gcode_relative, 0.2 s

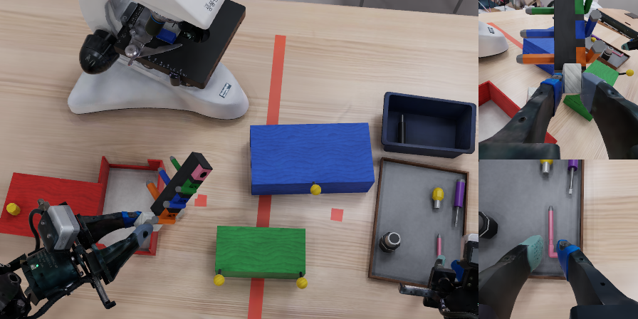R 219 -275 48, 67 -3 -74, -6 -100 0, 15. L 214 157 144, 58 -81 -9, -77 -59 24, 14. Camera 37 13 890, 35 3 -94, 9 -100 0

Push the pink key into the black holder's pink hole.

T1 G91 G1 X5.3 Y-0.7 Z-11.3 A0.0 B-0.3 C0.1 S15.7
T2 G91 G1 X0.0 Y0.0 Z0.0 A0.0 B0.0 C0.0 S0.0
